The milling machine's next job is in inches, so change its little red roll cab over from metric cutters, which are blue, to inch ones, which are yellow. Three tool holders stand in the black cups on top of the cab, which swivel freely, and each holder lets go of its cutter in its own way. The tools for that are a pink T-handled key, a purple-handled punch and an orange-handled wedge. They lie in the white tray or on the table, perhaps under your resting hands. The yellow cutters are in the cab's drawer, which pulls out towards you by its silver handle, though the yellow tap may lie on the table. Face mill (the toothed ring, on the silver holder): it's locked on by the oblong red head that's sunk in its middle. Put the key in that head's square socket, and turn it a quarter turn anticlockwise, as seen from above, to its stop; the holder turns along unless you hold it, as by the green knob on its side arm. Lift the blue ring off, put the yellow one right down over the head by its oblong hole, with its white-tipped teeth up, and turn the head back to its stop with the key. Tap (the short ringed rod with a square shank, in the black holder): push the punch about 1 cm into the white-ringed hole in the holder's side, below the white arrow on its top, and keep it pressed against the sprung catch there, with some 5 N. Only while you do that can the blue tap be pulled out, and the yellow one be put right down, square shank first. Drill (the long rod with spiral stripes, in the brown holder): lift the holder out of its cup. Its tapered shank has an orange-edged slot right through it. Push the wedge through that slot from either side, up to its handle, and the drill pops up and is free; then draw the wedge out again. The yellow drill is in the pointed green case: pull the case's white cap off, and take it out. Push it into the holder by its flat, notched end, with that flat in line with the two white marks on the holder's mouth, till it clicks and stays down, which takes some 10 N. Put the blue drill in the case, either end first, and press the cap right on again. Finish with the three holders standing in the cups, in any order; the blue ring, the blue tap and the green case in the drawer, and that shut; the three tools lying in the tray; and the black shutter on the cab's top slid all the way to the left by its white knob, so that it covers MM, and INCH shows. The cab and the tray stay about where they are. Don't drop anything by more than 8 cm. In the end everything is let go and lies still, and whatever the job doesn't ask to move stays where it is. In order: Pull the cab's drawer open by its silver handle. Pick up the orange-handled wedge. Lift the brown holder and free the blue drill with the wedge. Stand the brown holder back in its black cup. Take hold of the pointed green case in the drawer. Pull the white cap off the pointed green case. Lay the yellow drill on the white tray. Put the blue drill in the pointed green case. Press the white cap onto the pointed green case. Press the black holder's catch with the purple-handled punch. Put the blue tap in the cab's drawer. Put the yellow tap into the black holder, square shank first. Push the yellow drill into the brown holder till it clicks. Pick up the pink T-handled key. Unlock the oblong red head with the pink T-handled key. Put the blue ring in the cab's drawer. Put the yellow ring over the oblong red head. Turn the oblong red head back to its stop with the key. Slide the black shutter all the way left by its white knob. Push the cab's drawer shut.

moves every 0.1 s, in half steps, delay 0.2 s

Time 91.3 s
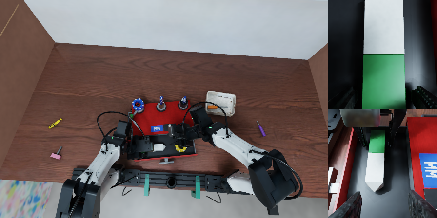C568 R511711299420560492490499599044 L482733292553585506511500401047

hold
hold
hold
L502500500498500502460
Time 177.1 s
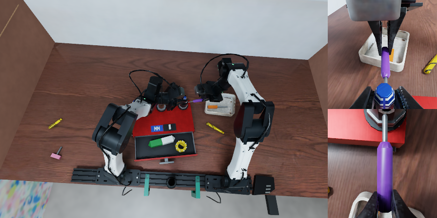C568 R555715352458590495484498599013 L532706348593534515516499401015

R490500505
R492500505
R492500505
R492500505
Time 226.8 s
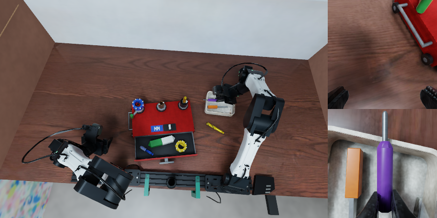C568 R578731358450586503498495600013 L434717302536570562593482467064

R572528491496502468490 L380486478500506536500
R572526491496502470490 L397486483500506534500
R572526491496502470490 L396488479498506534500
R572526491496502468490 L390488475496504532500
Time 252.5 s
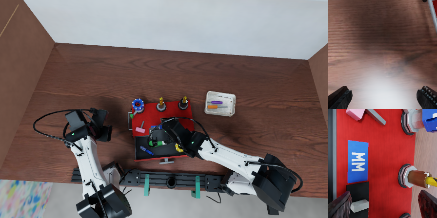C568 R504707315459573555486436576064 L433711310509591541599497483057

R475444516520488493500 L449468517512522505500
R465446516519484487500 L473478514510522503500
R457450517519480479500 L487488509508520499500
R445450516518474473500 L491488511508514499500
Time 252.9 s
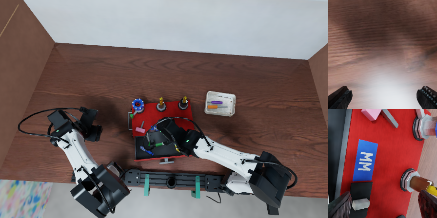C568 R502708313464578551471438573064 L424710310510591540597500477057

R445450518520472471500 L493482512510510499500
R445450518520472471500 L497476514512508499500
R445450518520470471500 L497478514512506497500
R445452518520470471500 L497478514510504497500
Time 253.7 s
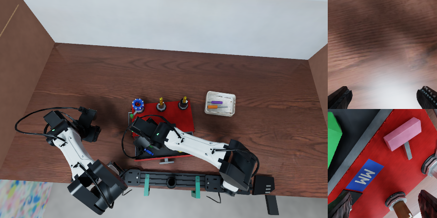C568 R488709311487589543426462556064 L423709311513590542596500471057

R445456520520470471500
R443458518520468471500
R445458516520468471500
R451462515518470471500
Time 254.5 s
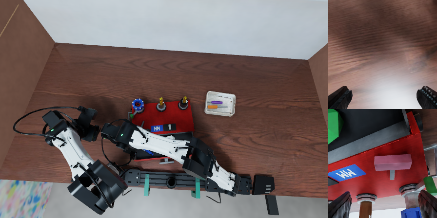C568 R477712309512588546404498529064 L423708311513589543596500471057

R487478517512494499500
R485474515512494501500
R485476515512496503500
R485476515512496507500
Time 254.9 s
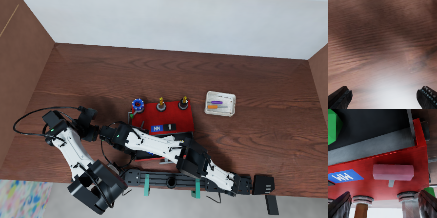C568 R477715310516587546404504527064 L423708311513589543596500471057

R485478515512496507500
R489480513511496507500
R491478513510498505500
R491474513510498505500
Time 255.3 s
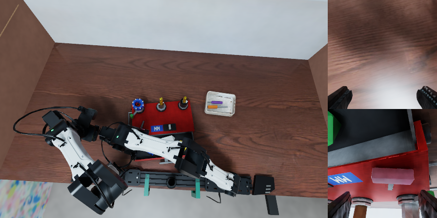C568 R477716310516587547404504527064 L423708311513589543596500471057

R489472513511498507500
R489472513511496507500
R491472513510496505500
R491470513510498505500
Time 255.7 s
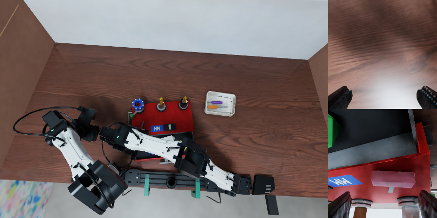C568 R477717310516587547404504527064 L423708311513589543596500471057

R491470511508498505500
R490472507507498508500
R490474505505498508500
R492476503504500506500
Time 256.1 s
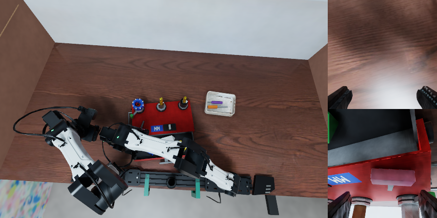C568 R477717311516585549404503526064 L423708311513589543596500471057

R496476502
R494478502
R494482502
R496490500
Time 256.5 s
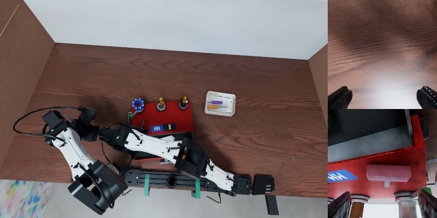C568 R476715311515585551403501525064 L423708311513589543596500471057

hold
hold
hold
hold
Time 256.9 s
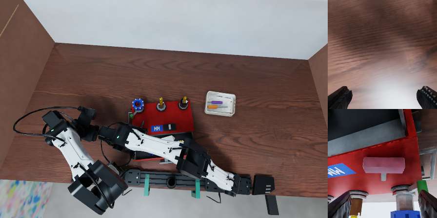C568 R475713312513585551403500526064 L423708311513589543596500471057

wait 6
R506512504
R511520509
R515534511
R517542511500502496500
R514540507
R512540507
R512536507
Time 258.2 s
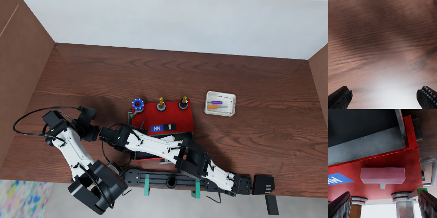C568 R475717312512585552403498526064 L423708311513589543596500471057

R512532507498500496500
R512530507
R516528507498500494500
R516524507498500494500
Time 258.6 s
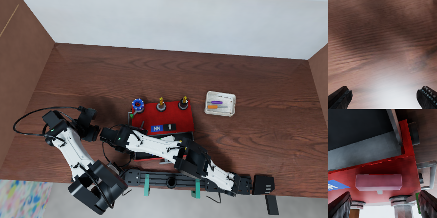C568 R474719312511585552403497526064 L423708311513589543596500471057

R516524505497500492500
R516522505498500494500
R512518505498500494500
R508514503498500496460
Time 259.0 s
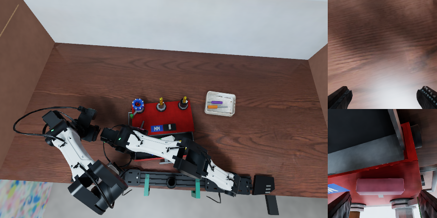C568 R475720312512585552403497526064 L423708311513589543596500471057

R502508502500500496460
R502508500500500498460
R500508500500500498460
R502508498500500498460
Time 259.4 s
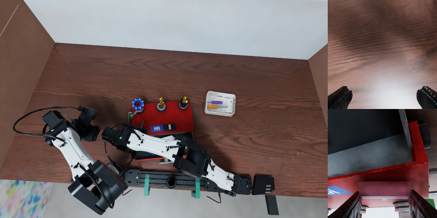C568 R476721313513585552404498526045 L423708311513589543596500471057

R498496500500500500490
R494484502500500502490
R488462501501500508490
R482440501501502514490
R480418499499506520490
R480400497496508524490
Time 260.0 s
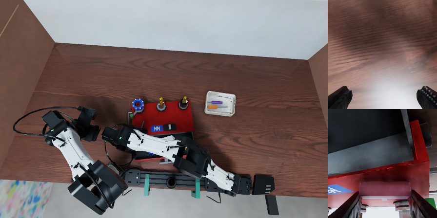C568 R476720313513585552404499526045 L423708311513589543596500471057

R484388505494516532490 L502504500
R487380513493524541490 L506510500498502498500
R491380517491532547490 L518514501502508496500
R493382516489536551490 L532520504503512492500
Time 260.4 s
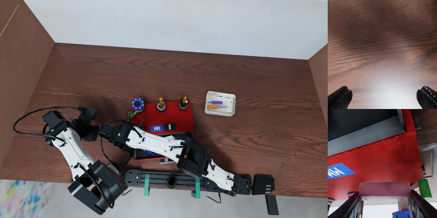C568 R476710314511587548405495531045 L423708311513589543596500471057

R491394513487538553490 L553522511509522485500
R489402511488538555490 L569522518515532481500
R489418509485538553490 L582518525523540478500
R492428507483538551490 L588516526527544476500
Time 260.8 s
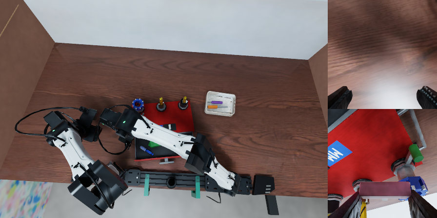C568 R476698318503590543414480547045 L426709312518588545594497466057

R496438504483538549490 L592516526526544472477
R496444502481538549490 L594514526526546472477
R494446502483538551490 L594514524526546470489
R494452502481538549490 L594514522526546470500
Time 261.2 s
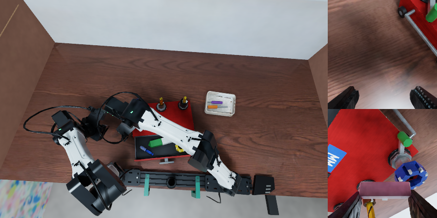C568 R477694322493593537429470564045 L437710317535579550585495448035

R494454500481536549490 L594512520526544470500
R492454503481536549490 L595512518526544470500
R494454500479536549490 L593510514524542468500
R494452500479538549490 L593510510522540466500
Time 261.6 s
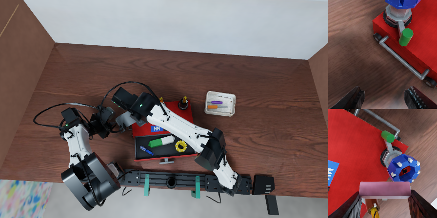C568 R477692326481592533449462577045 L448711322553568551572495431035

R492454501479538549490 L583512511518532471500
R492454501479536549490 L575516513514524475500
R492456501479536549490 L553512511511516481500
R492456501479536549490 L532512506505508486500
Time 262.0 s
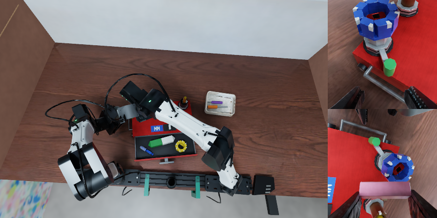C568 R477690329469590532472460587045 L458712328567556549559501419035

R492456501479536549490 L522510497499506488500
R492456501479536549490 L523514488495506490500
R494458502479536547490 L523514486495506490500
R494458504479536547490 L523512486495504490500
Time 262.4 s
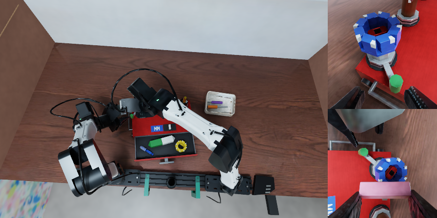C568 R476690332457584533497462593045 L459712330569552550558503418035

R497458508481536547490 L521512487495504490500
R499458510481538547490 L523514484493506490500
R501462510481538547490 L517510489495504492500
R499466510481538545490 L511506491498502494500
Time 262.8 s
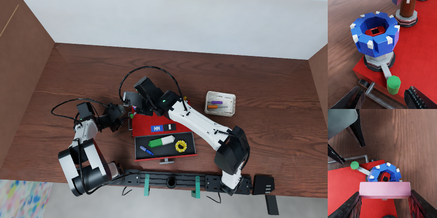C568 R476690337448577537521469593045 L461713330570552549557501418035

R497474510479538545490 L506502496
R495478510477536544490
R498476502480526535490
R496472502484522533490
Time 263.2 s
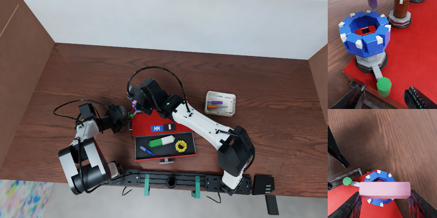C568 R476692341443570543543481588045 L462714329572550548556498417035

R494468502488520533490
R494466502490518533490
R496470500492514527490
R496472498495508522490
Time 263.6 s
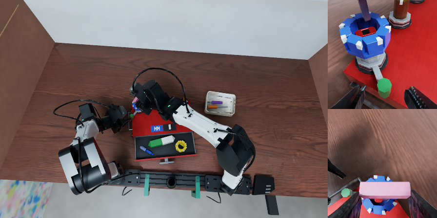C568 R475694343440566546555491583045 L462714329572550548556499417035

R496470498499506518490
R496470496501502516490
R496468496501502514490
R496464496501500512490
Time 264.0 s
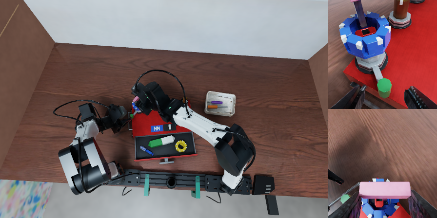C568 R475696343439563548558495581045 L462714329572550548556499417035

R496464496501500512490
R496462496501500512490
R496464496501500512490
R496464496501500512490
R496466494501500510490
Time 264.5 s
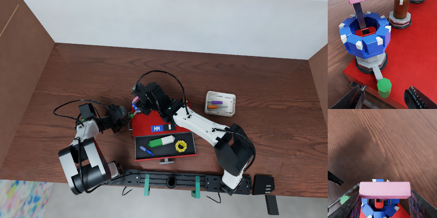C568 R475695343439563548559495581045 L462714329572550548556499417035

R498472496501500508490
R498482496
R498496498
hold
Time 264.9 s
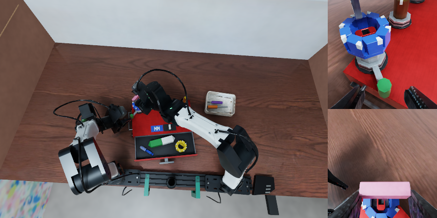C568 R475691343436560549559498581045 L462714329572550548556499417035

hold
hold
R498504494 L502510500498500502500
R495506490500498498490 L506518500496500504500
R497510488 L512524501494500502500
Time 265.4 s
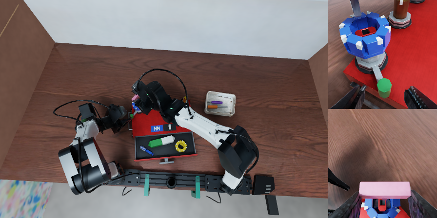C568 R475691343436559548559498581045 L462714329572550548556499417035

R499510490 L512526503494500500500
R499508490 L512522503494500500500
R499504492 L510518503494498498500
R498502494 L508514505
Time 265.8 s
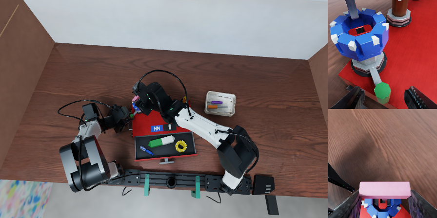C568 R475693342436560548559498581045 L465717330573550547554500416035

R498502494 L506516506494496498500
R498502494 L506514504494498500500
R498504496 L502512506496496500500
R496506496 L501508508
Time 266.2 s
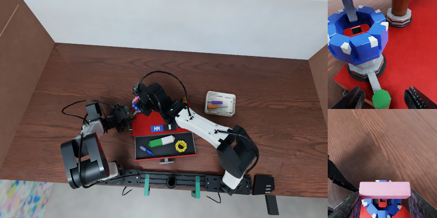C568 R475694342436560548559498581045 L467719331573550547554499416035

R496504496 L498506504
R496506496 L498506502
R496506496 L496506500
R496506496 L498506500
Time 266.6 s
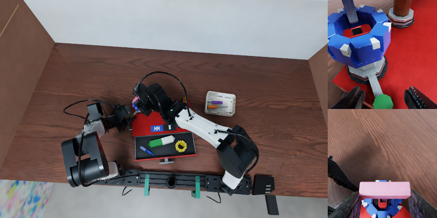C568 R475694342436560548559498581045 L467719332573550547555499417035

R496506496 L496504502498498502485
R498506496 L496504500498498502485
R498506496 L498504500500500502493
R498506496
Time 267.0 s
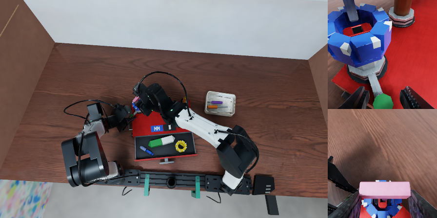C568 R475694342436560548559498581045 L467719332572550547556498417021

R498504496
R498504498
R500504500
R502504502
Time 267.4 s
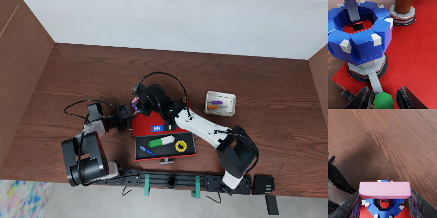C568 R475694341436560548558498581045 L467720332572551547556498417021

R502504502
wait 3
R500508502502498498490
R500514502502496496490
R500518502502496496490
R500522502500496494490
R500524502500498494490
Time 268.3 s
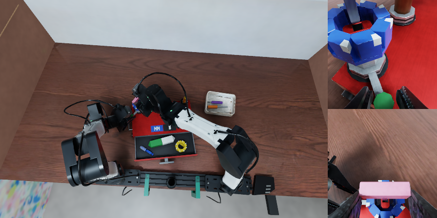C568 R475694341435559548558498581045 L467720332572551547556499417021

R500526504500498494490
R500526504498498494490
R500524502
R500524502
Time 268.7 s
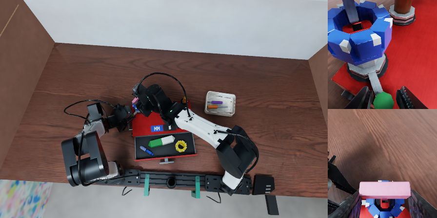C568 R475694341435559548558497582045 L467720332572551547555499417021

R500522504
R500522504
R500516502
R500506502
